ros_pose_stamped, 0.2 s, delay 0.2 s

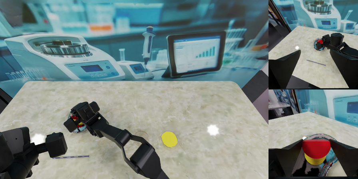R 443 304 61, 58 70 -41, 77 -64 0, 75. L 195 290 276, 78 28 -56, 32 -95 -1, 85. Camera 13 -18 701, 69 1 -72, 1 -100 0
right_pose: {position: {x: 0.4429, y: 0.3038, z: 0.0610}, orientation: {x: -0.759, y: -0.357, z: -0.492, w: 0.233}}
right_gripper: {position: 0.0749}
left_pose: {position: {x: 0.1951, y: 0.2905, z: 0.2755}, orientation: {x: -0.871, y: -0.142, z: -0.464, w: 0.083}}
left_gripper: {position: 0.0846}

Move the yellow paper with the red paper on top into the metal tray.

right_pose: {position: {x: 0.4427, y: 0.3044, z: 0.0500}, orientation: {x: -0.762, y: -0.356, z: -0.490, w: 0.231}}
right_gripper: {position: 0.0726}
left_gripper: {position: 0.0860}
